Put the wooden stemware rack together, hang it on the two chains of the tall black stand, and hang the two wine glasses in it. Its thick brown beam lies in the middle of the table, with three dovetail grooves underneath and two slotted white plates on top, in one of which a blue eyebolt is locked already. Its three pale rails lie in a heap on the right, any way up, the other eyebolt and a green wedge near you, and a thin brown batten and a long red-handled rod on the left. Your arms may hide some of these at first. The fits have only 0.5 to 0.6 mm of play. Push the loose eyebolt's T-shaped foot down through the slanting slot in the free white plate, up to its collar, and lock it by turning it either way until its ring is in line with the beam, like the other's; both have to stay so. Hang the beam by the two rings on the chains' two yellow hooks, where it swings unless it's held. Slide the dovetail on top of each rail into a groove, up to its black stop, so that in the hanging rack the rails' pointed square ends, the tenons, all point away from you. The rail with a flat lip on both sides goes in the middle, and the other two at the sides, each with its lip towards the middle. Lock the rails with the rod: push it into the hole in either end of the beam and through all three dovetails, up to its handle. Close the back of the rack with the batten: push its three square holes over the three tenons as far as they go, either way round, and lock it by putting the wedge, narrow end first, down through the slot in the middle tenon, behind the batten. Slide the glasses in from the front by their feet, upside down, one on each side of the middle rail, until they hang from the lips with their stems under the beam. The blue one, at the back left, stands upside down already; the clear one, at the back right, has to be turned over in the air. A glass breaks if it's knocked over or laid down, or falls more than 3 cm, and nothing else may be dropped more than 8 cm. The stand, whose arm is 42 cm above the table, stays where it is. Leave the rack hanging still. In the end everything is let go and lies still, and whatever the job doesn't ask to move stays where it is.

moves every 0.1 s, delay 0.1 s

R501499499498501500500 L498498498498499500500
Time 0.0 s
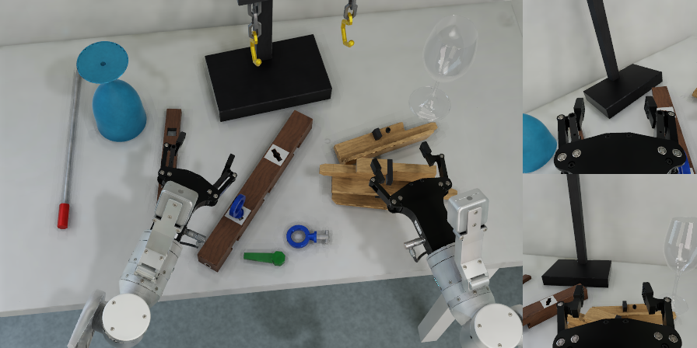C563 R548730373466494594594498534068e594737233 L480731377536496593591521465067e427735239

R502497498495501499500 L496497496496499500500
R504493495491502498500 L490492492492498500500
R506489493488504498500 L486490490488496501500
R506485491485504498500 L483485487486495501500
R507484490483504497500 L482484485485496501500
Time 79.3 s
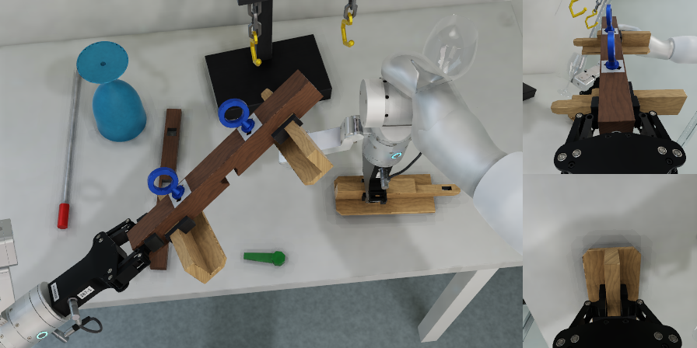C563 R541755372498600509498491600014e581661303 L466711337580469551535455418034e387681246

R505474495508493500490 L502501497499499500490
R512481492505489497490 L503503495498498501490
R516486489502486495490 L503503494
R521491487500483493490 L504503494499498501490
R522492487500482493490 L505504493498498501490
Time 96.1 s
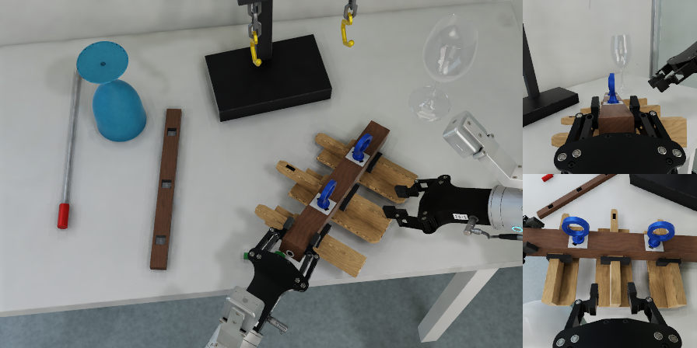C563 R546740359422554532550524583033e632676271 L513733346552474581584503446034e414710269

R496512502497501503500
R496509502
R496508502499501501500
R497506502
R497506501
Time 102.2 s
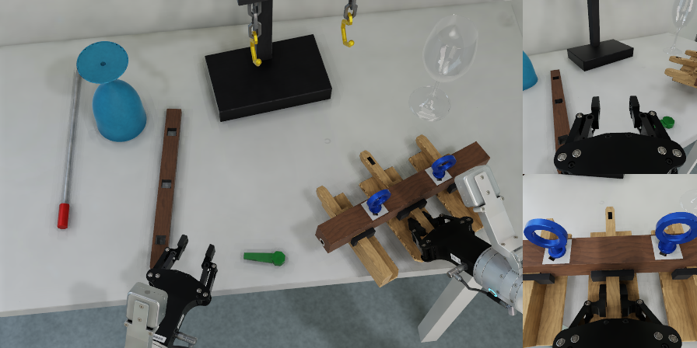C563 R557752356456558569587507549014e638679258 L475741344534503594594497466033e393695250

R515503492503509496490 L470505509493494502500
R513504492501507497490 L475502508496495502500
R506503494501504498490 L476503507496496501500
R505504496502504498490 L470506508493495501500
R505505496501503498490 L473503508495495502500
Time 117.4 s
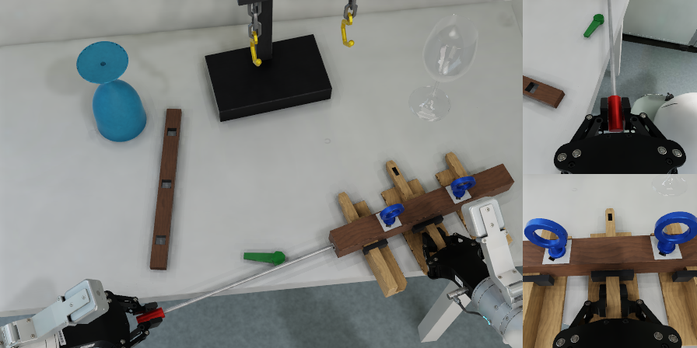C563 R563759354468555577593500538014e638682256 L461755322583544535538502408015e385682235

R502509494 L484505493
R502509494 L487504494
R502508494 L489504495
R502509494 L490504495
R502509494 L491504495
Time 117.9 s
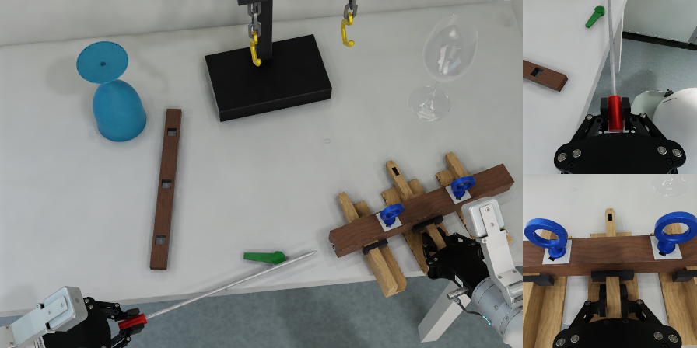C563 R563759354468555577593500538014e638682256 L455755320583544535538502408015e385680233

R502509494 L495503497
R502509494 L499503498
R502509494 L502503499
R502509494 L503503500
R502509494 L502503499
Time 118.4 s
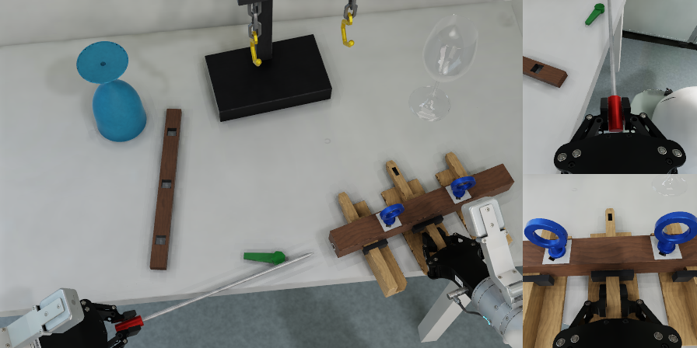C563 R563759354468555577593500538014e638682256 L456756320583544535539501408015e385680233

R502509494 L501502499
R502509494 L499502499
R502509494 L499503499
R502509494 L499503499
R502509494 L499502499
R502509494 L499502499
R502508494 L499502499
R502509494
R502509494
R502509494
R502509494
R502508494
R502508494 L501500501
R502509494 L502500501
R502509494 L505500502
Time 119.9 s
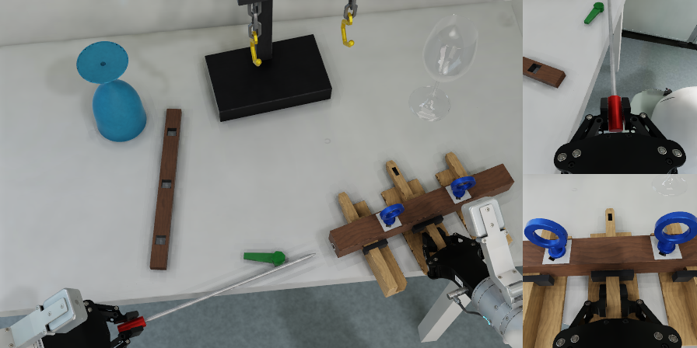C563 R563759354468555577593500538014e638682256 L456756320582545535539501408015e385681233

R502509494 L508499503500501499490
R502509494 L511498503
R502509494 L512498505
R502509494 L512497506
R502509494 L512497505502501499490
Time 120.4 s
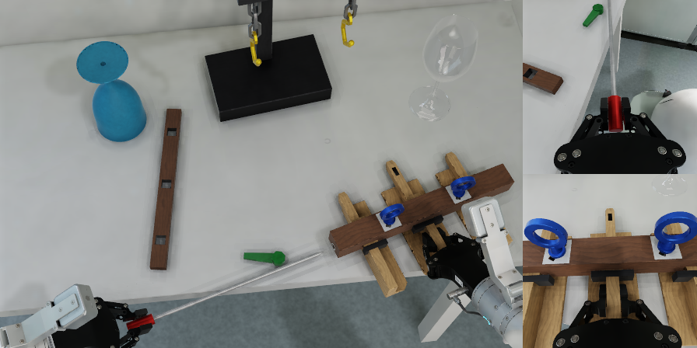C563 R563759354468555577593500538014e638682256 L460757322583545534538500408015e385682235

R502509494 L511497504
R502509494 L510497504
R502509494 L508497503
R502508494 L508496504
R502509494 L510496504
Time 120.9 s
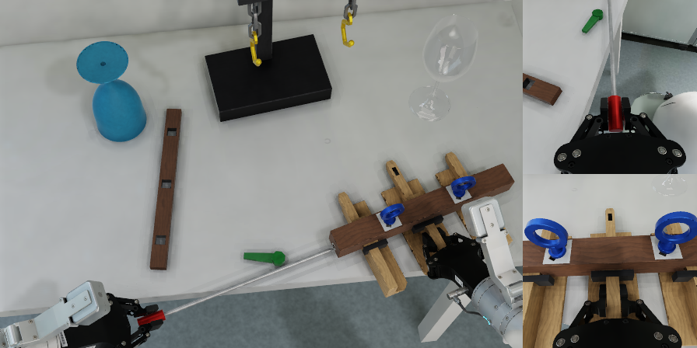C563 R563759354468555578593500538014e638682256 L463758323582545534538500408014e386683237

R502509494 L509495504
R500509494 L509494503
R500509493 L509493503
R499508493 L509493503
R499508493 L508493502
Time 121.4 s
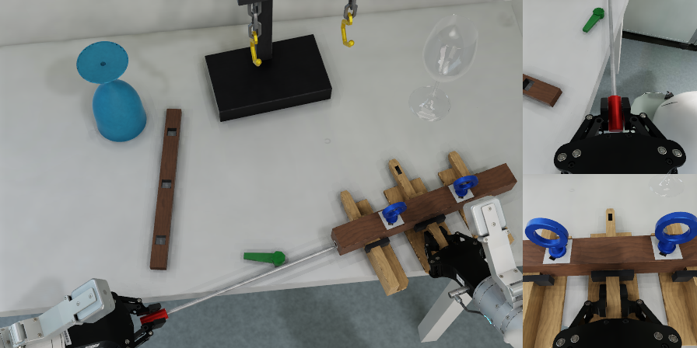C563 R564759355469554578593500537014e638682256 L463758323582545535539500408014e386684237

R499509493 L508493502
R499509493 L508493502
R498508493 L508493502
R498508492 L508493502
R498509492 L508493502
R498509493497499500490 L508493502
R498508493497499500490 L507493502
R498508492 L507493502
R498509492 L507493502
R498509492 L507493502
R498508492 L507493502
R498508492 L505493501
R498509492 L503493500
R498509492 L498493498
R498508492 L493494496
R498508492 L488497496
R498509492 L487498496
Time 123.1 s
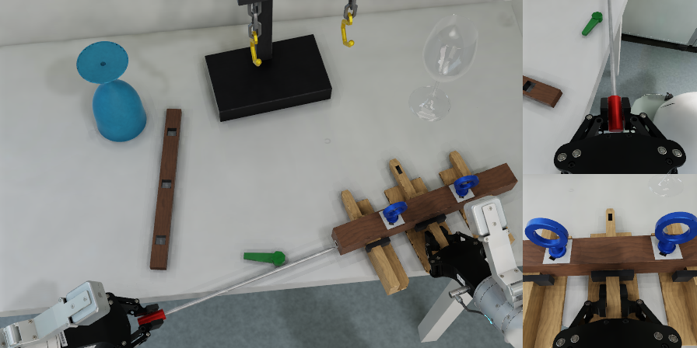C563 R564759355469554578593500537014e638682256 L461756322583544534538501407014e386683236

R498509493 L489499497
R498508493 L492499497
R498508492 L493499497
R498508492 L493499497
R498509493 L497499499
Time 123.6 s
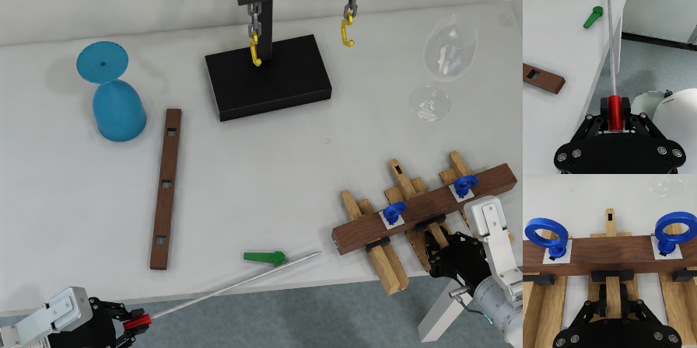C563 R564759355469554578593500537014e638682256 L457756321583544535538501407014e385681234

R498509493 L502499500
R498508492 L505499501
R498508492 L506499502
R498509493 L505499501
R498509493 L503498501
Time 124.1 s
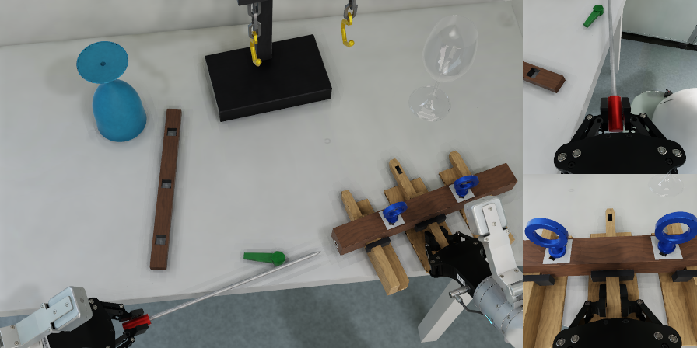C563 R564759355469555578593500537014e638682256 L458757321583544535538501408014e385682234

R498508492 L502498500
R498508492 L502498500
R498508493 L502498501
R498509493 L501499501
R498509493
R498508492
R498508492
R498509493
R498509493
R498508492
R498508492
R498508493 L501499501
R498508493 L502499502
R498509493 L504500503
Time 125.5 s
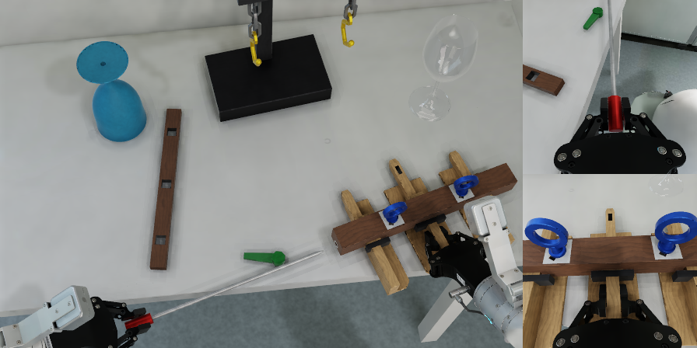C563 R564759355469555578593500537014e638682256 L459756321583544534538501407015e385682235

R498509493 L505500504
R498508492 L506500505499501501490
R498508492 L507500506
R498508493 L509499505
R498508493 L509500504
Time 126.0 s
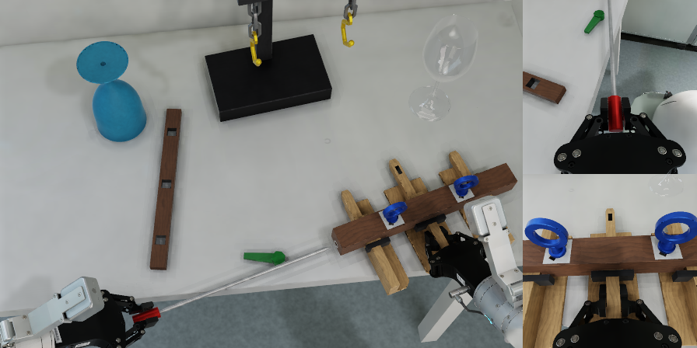C563 R564759355469555578593500537014e638682256 L462756324583544533537500407015e386683237

R498508493 L506500502
R498509493 L505499502
R498509492 L506500502
R498508492 L506499502
R498508493 L506500501
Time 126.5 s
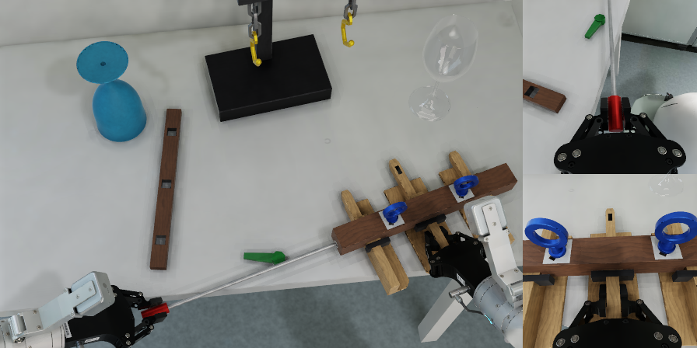C563 R564759355469555578593500537014e638682256 L465756325583544533537500407015e386684239

R498508493 L506500502
R498508493 L506500501
R498508493 L504499501
R498508493 L502499501
R498509493
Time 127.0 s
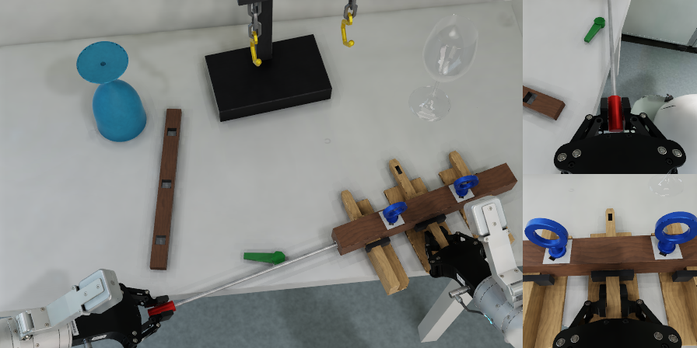C563 R564759355469555578593500537014e638682256 L466756326583545533537500407015e387685240

R498508493
R498508492
R498508492
R498508493
R498509493
R498509493
R498508493
R498508492
R498508492
R498508493
R498508493
R499508493 L502500500
R499508493 L504499500
R498508493 L509497502
R498508493 L512496503
R499509493 L516497505
R499508493 L518498505
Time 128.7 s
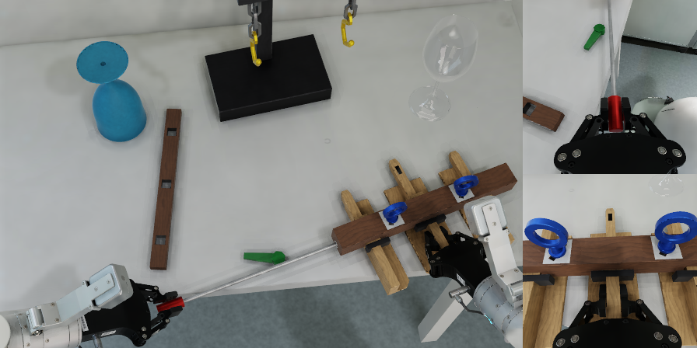C563 R564759355469555578593500537014e638682256 L471755327583545533537500407014e387686241

R498508493 L520498506
R498508492 L522498507
R498508492 L525498508
R497508492 L526498507
R497508492 L527498508
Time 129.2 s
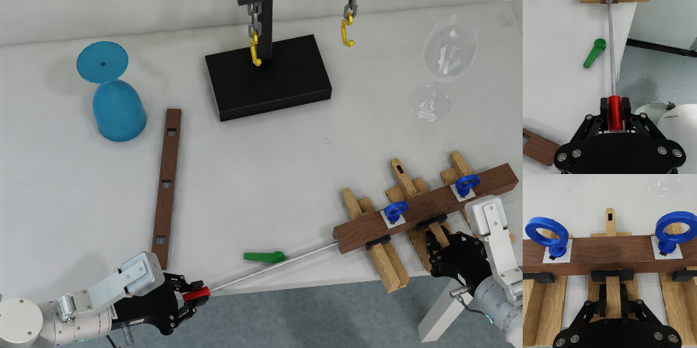C563 R565759355469555578593500537014e638682256 L482755332583545533537500407015e390690248

R496508492 L529498509
R496508492 L531498510
R496508492 L532499510
R496508492 L533498511
R496508492 L532498511
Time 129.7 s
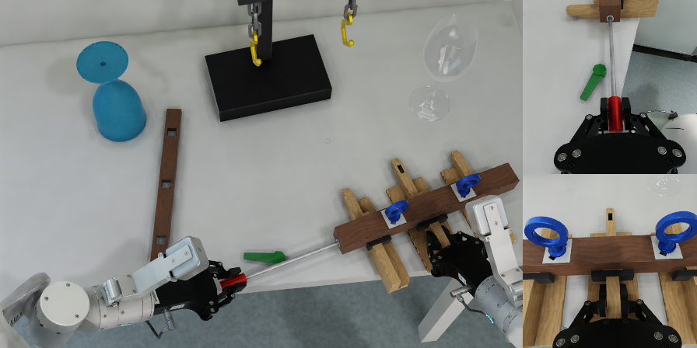C563 R565759355469555578593500537014e638682256 L495755337583545533537500407015e395694255

R496508492 L532498511
R496508492 L530499510
R496508492 L520499507e511511509
R496508492 L516499505e509510506
R496508492 L515500505
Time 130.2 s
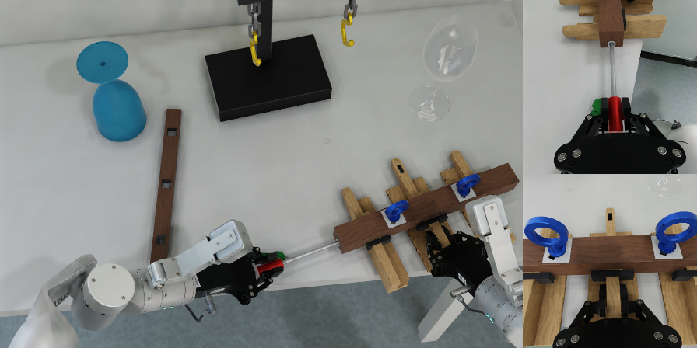C563 R565759355469555578593500537014e638682256 L506755342583545533537501407015e401698263

R496508492 L515500504
R496508492 L512500503
R496508492 L509499503
R496508492 L508499503
R496508492 L508499503
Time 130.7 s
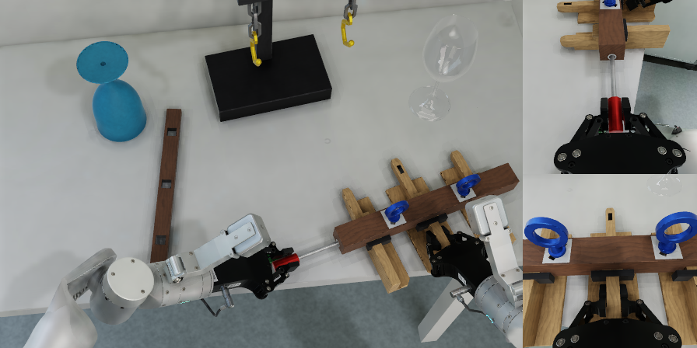C563 R565759355469555578593500537014e638682256 L511755344583545533537500407014e404701265

R496508492 L508499503
R496508492 L505499502
R496508492 L504499501
R496508492 L505499501
R496508492 L504499501
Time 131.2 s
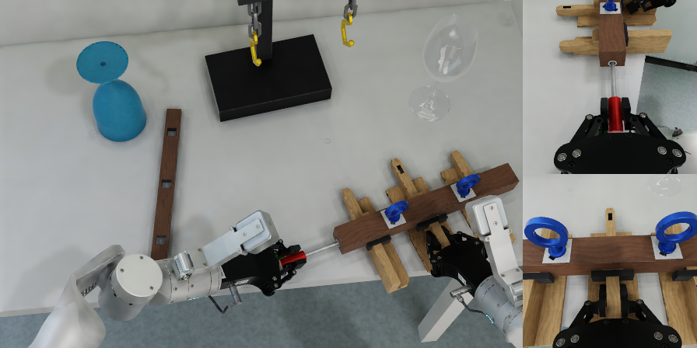C563 R565759355469555578593500537014e638682256 L513755345583545533537500407014e406701267

R496508492 L502499501
R496508492
R496508492
R496508492
R496508492
R496508492
R496508492
R496508492
R496508492
R496508492
R496508492
R496508492
R496507492 L501500499
R497506492
R497504491 L501500497
R497502491 L502500496
R497502492 L501501496
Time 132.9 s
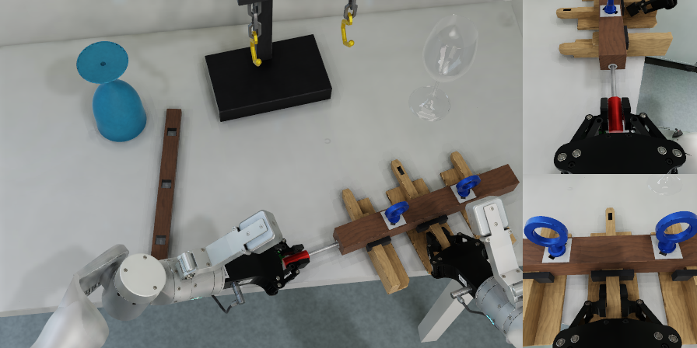C563 R565759354469555577593500537014e639682256 L514755344583544533537501407015e406701267

R497501494 L500501496
R497502495 L500502497
R497502496 L499502498
R497502496 L499503499
R497502496 L499503499
R497502496 L499503499
R497502497 L499502499
R498502497
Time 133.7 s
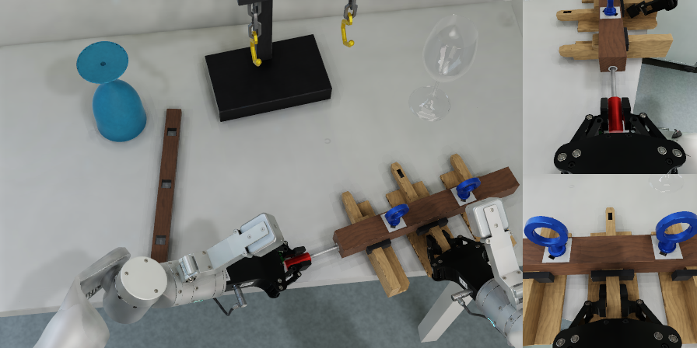C563 R565759353469556577593500537014e639681255 L515755343583544533537501407014e406701267

R498501498
R498501498
R498501498
R499501498
R499501498
R499501499
R499501499
R499501499
R499501499
hold
hold
hold
hold
L499500499
L499499498
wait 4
R501501499 L501500499
R501501498 L501500497
R501501497 L501500496
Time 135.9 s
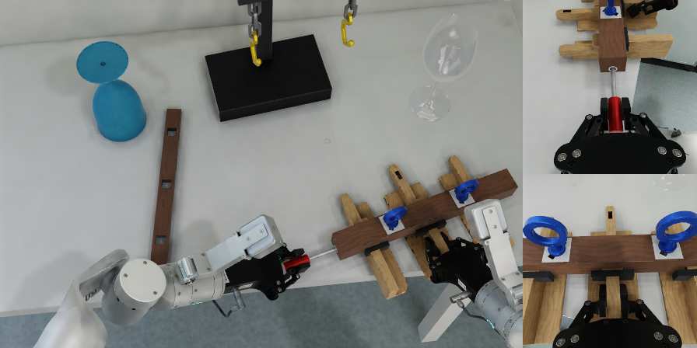C563 R564759352468557576593501538014e639681255 L514755343583545533537501407015e405701266

R502501496 L502500496
R502501497 L502500497
R502501498
R501501499
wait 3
L505500501
L509500503
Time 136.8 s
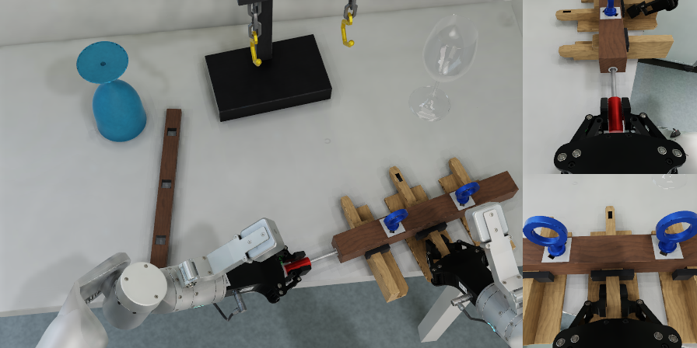C563 R564759352468557576593501538014e639681255 L515755342583545533537500407014e406702266

L514500505
L515500505
L514500505
L510499503
L508499503
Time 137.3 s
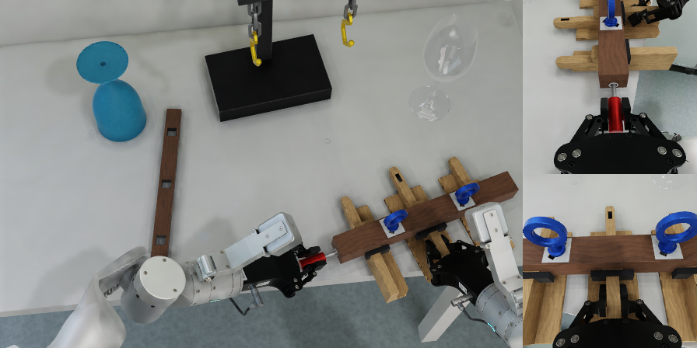C563 R564759351468557576593501538014e639681255 L521755344583545533537501407014e409703269

L508500503
L509500503
L508499503
L505499502
L505499501
